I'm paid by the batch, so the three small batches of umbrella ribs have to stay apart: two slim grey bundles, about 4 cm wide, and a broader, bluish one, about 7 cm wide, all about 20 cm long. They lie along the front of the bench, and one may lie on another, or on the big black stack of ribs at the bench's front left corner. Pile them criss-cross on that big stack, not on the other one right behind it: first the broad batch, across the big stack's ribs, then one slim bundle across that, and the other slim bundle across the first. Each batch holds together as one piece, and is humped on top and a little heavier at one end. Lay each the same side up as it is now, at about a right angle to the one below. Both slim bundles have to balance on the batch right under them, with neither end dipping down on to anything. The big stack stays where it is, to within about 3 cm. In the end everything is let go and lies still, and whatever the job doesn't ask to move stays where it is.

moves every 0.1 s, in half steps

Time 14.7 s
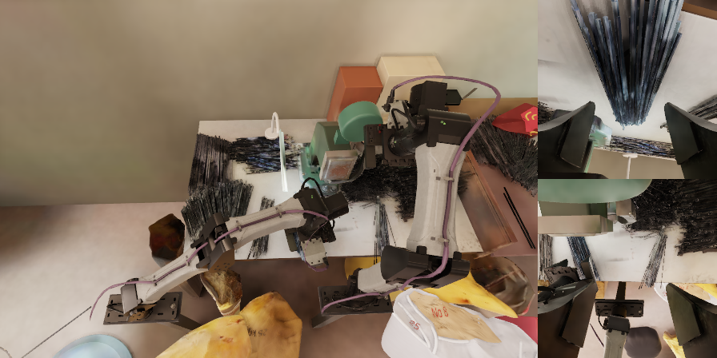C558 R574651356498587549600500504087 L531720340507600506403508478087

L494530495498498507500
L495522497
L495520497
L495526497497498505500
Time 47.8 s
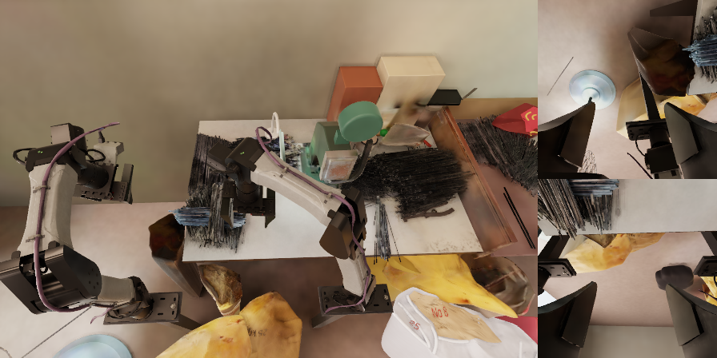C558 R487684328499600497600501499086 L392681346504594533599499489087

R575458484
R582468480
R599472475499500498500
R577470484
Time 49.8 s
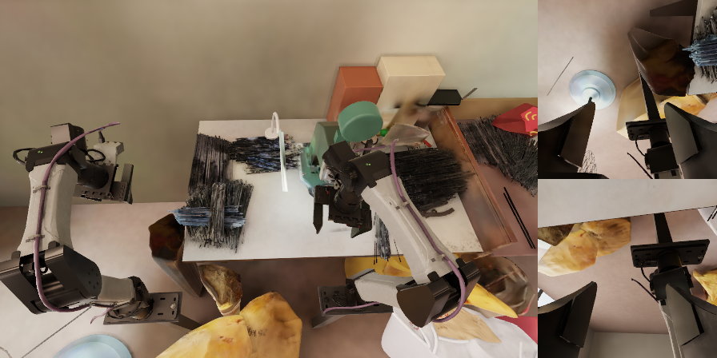C558 R544677320496600503599504489086 L392681346504594533599499489087

R572510483498490494500
R581514485496490493500
R597522484491494492500
R574514482494492493500
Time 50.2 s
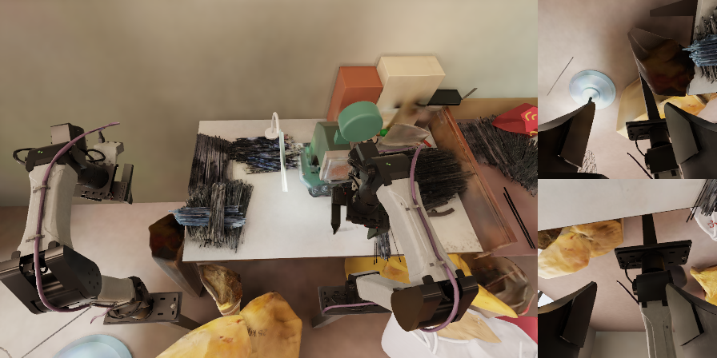C558 R557680320498600501599502486086 L392681346504594533599499489087

R572514483496488495500
R577516486497488497500
R592522487497492497500
R569516492501488498500
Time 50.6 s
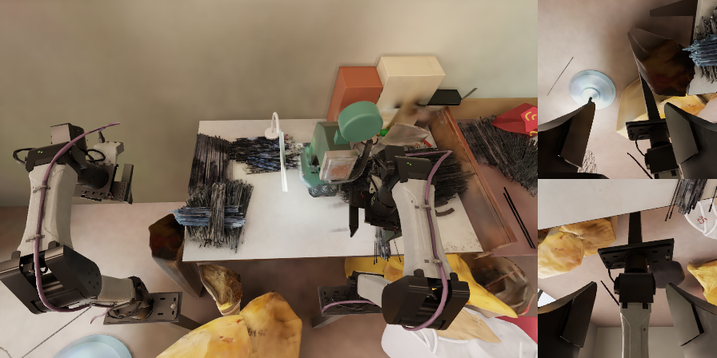C558 R569682318498600498599502484086 L392681346504594533599499489087

R566520499503486497500
R574524505503488497500
R590530507501492498500
R569526507501490496500
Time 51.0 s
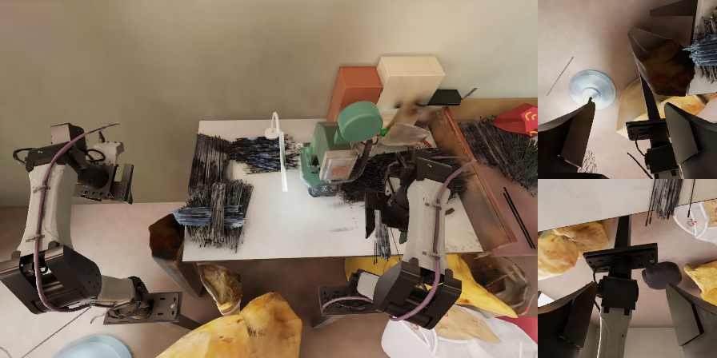C558 R580685319498600498599502484086 L392681346504594533599499489087

R565536508503488495500
R562540507503488495500
R569544507503494495500
R563540509503494495500
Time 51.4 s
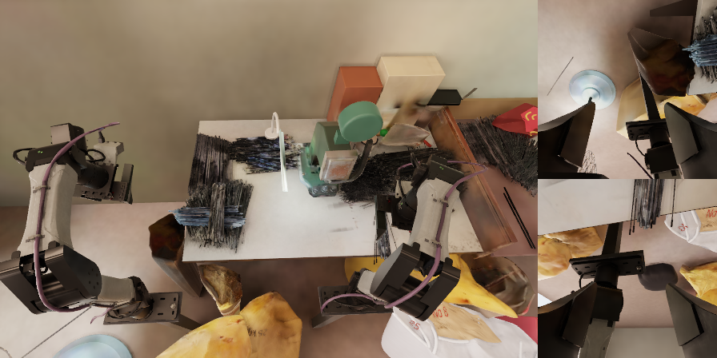C558 R588690319498600498599502485086 L392681346504594533599499489087

R544528508503492495500
R528528504503492495500
R519532501501492496500
R514534498
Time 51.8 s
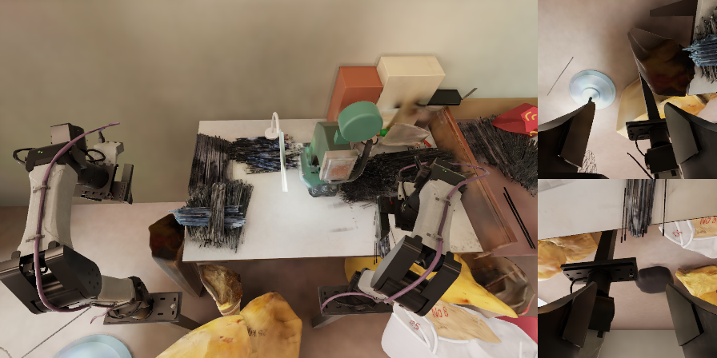C558 R591694320498600499599501488086 L392681346504594533599499489087

R514530498
R515528500
R514526498
R514526498
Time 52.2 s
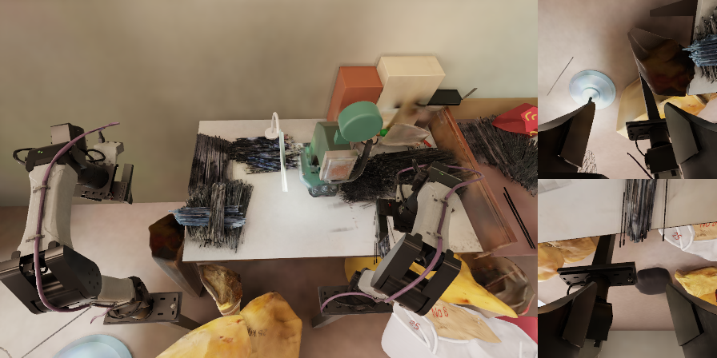C558 R592697321499600499599501489086 L392681346504594533599499489087

R513526496
R512520497
R512514497
R512510497
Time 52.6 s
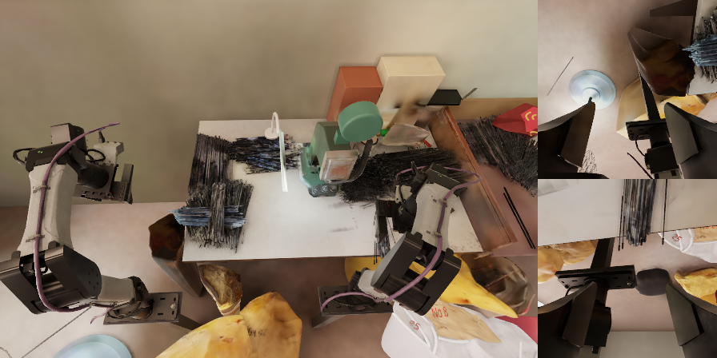C558 R592699321499600500599501489086 L392681346504594533599499489087

R509510495
R508508493
R508508493
R508508491
R508508493
R508508493
R508508493
R508508491
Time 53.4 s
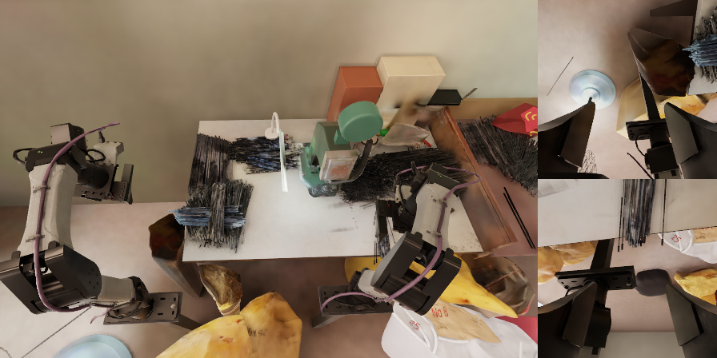C558 R592700321499600500599501489086 L392681346504594533599499489087

R508508491
R507506494
R505504496
R505504496
R505504496
R505504496
R505504496
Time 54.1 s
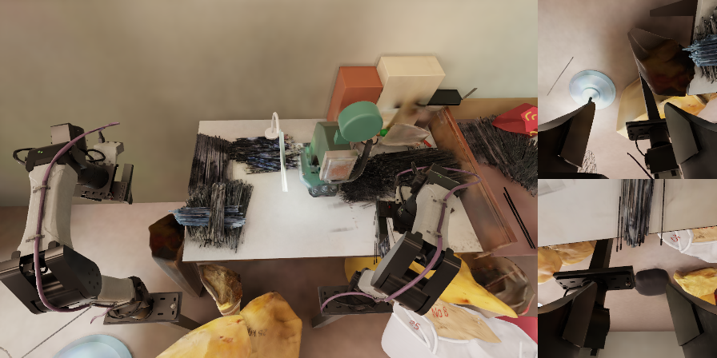C558 R593700321500600499599500489086 L392681346504594533599499489087

R505504496
R503502497
hold
hold
hold
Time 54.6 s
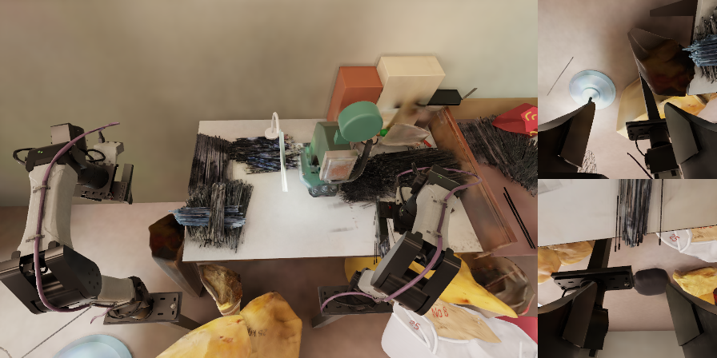C558 R593700320500600499599500489086 L392681346504594533599499489087

R501520512502500499471
R504538526504500501471
R506560542504502501482
R508570556508502500500
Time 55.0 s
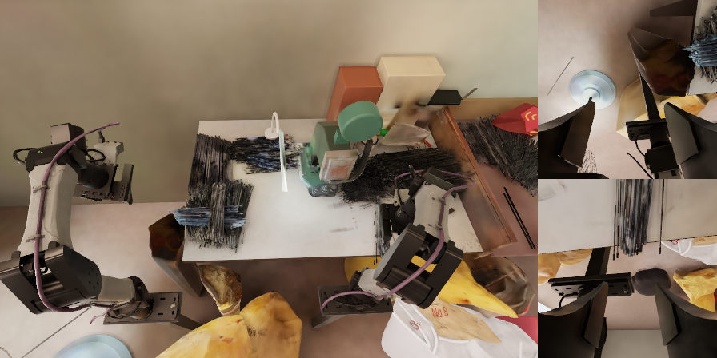C558 R594707322499600498599500489058 L392681346504594533599499489087

R505554553510502497500
R503552551512502497500
R501548548512502499500
R500550542508502500500
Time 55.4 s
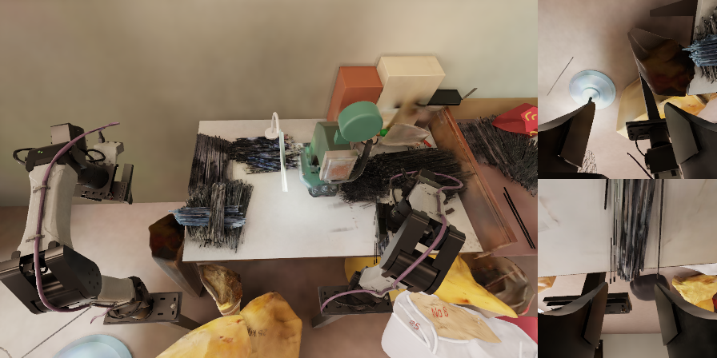C558 R595715327500600500599499490058 L392681346504594533599499489087

R498536534508502500500
R496528528508502500500
R495526524508504500500
R491530519505504503500
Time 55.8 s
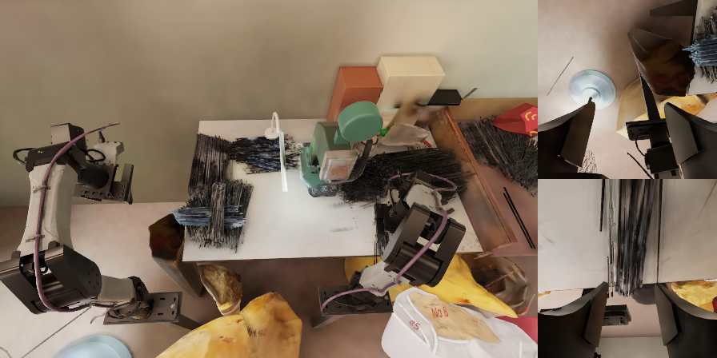C558 R596721329501600501599499489058 L392681346504594533599499489087

R491528517
R491522517
R489518518
R488518516
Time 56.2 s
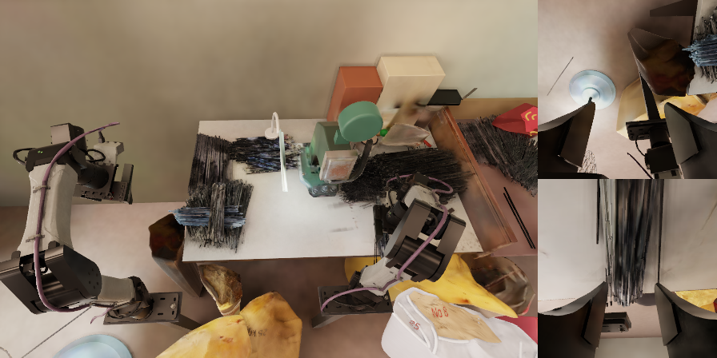C558 R597724330502600501599499489058 L392681346504594533599499489087

R487520514
R487518512
R487512512
R486510510
R486510510
R486510510
R486510510
R486510510
R486510510
R486510510
R486510510
R486510510
R486510510
R486510510
R486510510
R487508506501500504491
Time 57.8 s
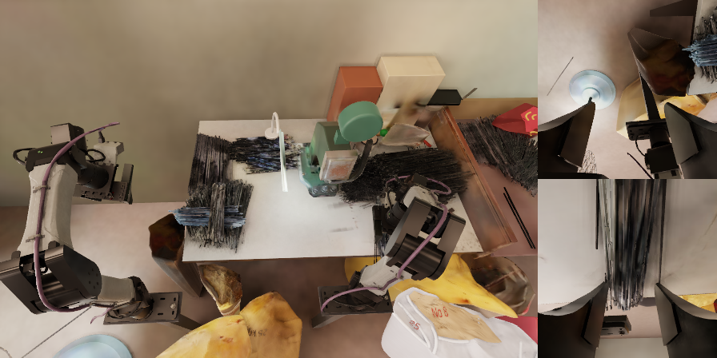C558 R597725330501600501599499489056 L392681346504594533599499489087

R490506501501500502491
R492506500501500502460
R492506502501500502460
R492504502501500502463
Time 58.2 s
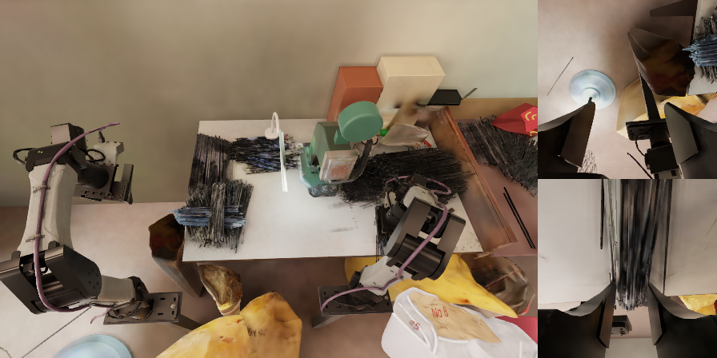C558 R596725330501600501599499489038 L392681346504594533599499489087

R493504504501500502463
R493504504501500502463
R493504504
R493504504
R493504504
R493504504
R493504504
R493504504
R493504504
R493504504
R493504504
R493504504
R493504504
R493504504
R493504504
R490484501
R488464495
R477430486501492502490
R468394476502484501490
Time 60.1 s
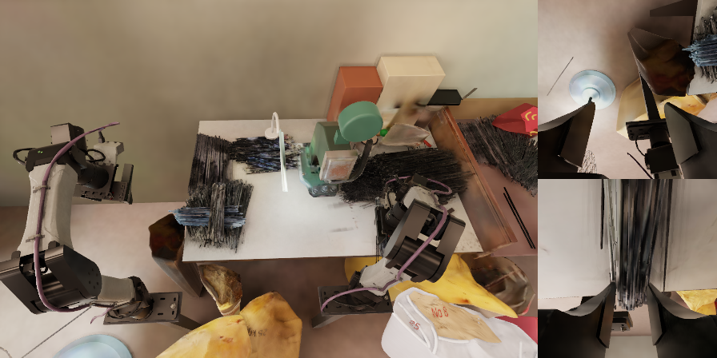C558 R595723328500600500599500490038 L392681346504594533599499489087

R462392478504468501490
R459408481504456501490
R451440477499450502490
R451456475495446506490
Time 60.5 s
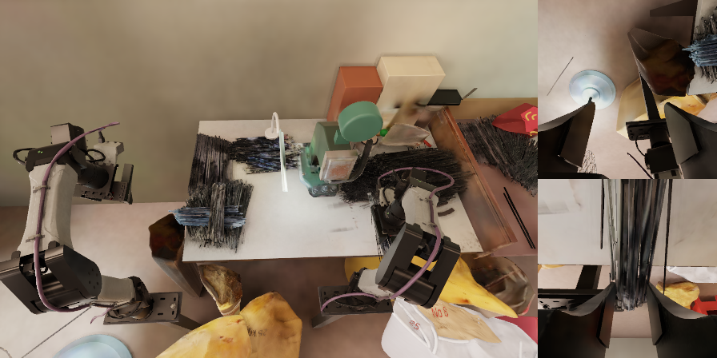C558 R590712326502600503600498509038 L392681346504594533599499489087

R452464479499446504490
R450470479499446504490
R445474483499444504490
R442478482499444504490
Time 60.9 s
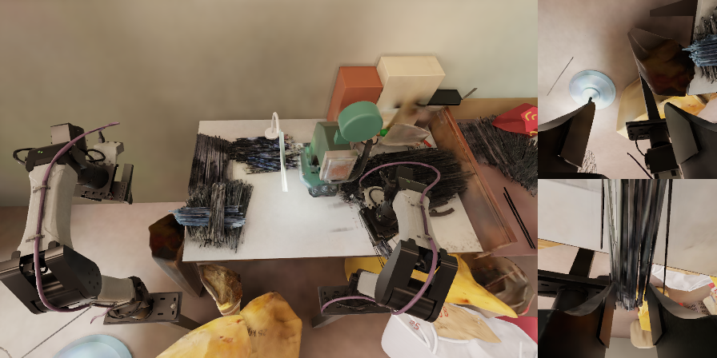C558 R584708325501600503593498536038 L392681346504594533599499489087

R442480486499446504490
R440482486499448504490
R435482490499448504490
R433482491497448505490
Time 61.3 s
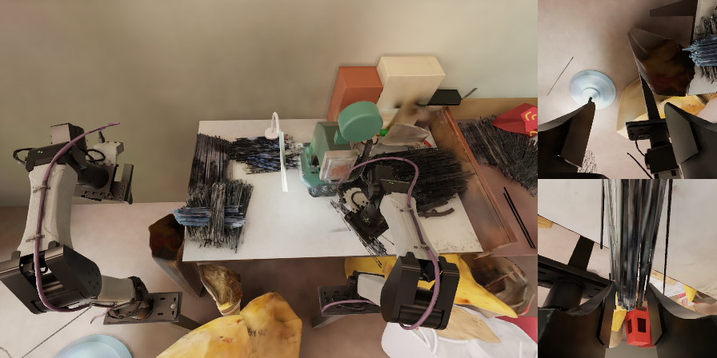C558 R575707325501600503579497561038 L392681346504594533599499489087

R426482490500450506490
R424482489500452506490
R414482490500452506490
R407482490500452506490
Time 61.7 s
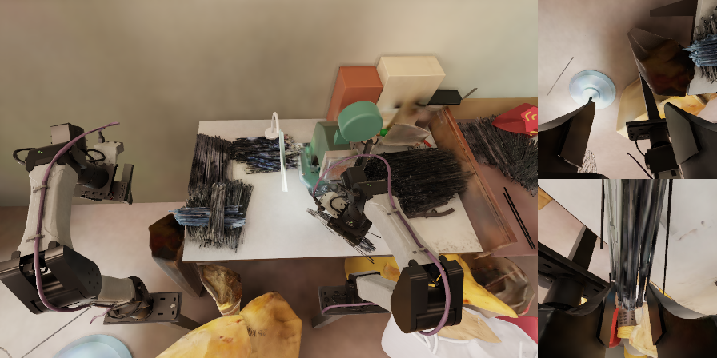C558 R566706325500600503561498579038 L392681346504594533599499489087

R432482489500470506490
R432480489500478506490
R422480492500482506490
R413478494500476506490
